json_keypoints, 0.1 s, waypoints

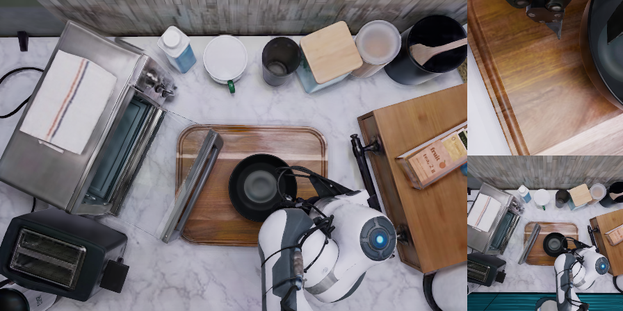R 433 -102 70, 10 23 -97, 40 88 25, 42. Camera 510 37 1058, 4 0 -100, 0 -100 0
{"arm": {"points": [420.4, -129.6, 186.6, 420.6, -129.7, 62.7, 445.2, -74.9, 78.2]}}

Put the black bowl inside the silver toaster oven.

{"arm": {"points": [419.4, -130.1, 186.8, 428.0, -111.4, 68.2, 436.0, -93.8, 73.2]}}
